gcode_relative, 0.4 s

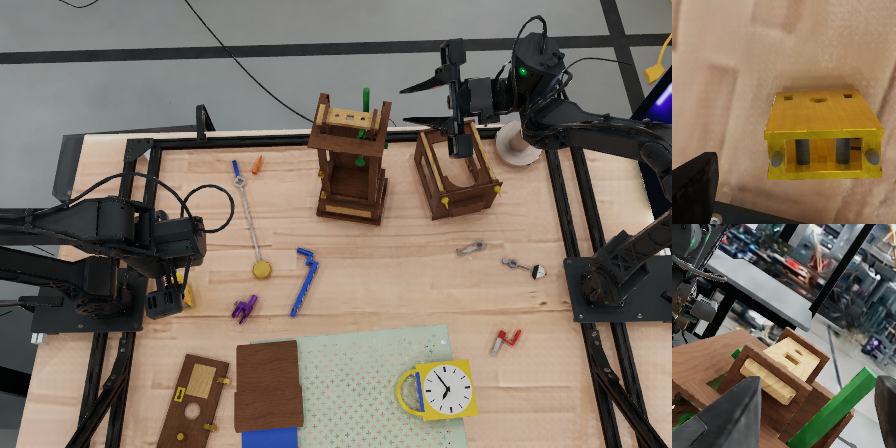R 222 -95 322, -13 99 5, 85 8 52, 38. L 23 325 114, 5 -3 -100, -97 -25 -4, 65. Camera -287 1 1009, 41 3 -91, -1 -100 -4

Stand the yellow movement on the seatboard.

T1 G91 G1 X0.0 Y0.0 Z0.0 A0.0 B0.0 C0.0 S37.3
T2 G91 G1 X-4.6 Y5.6 Z-3.4 A1.4 B2.1 C1.8 S65.0
